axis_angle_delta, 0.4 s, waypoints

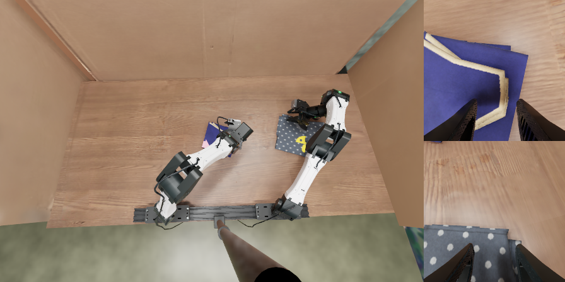R 464 -367 61, 19 68 -71, 97 -23 3, 43. L 345 -54 67, 47 -9 -88, -20 -98 -1, 42. Camera 29 39 930, 33 0 -94, -2 -100 -1

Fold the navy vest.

right position: 0.1 0.0 0.0; rotation: 0.60 -0.78 -0.18 0.3; gripper: 4.3
left position: -0.1 -0.2 -0.6; rotation: 0.06 -0.22 -0.97 1.4; gripper: 4.2
